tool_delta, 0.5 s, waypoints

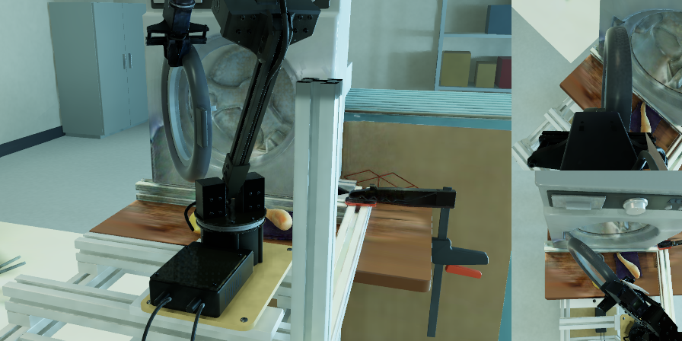R -132 72 868, -21 88 42, 90 0 44, 0. Camera 392, 0 29 96, 100 0 0

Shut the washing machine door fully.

R504580497479517533500
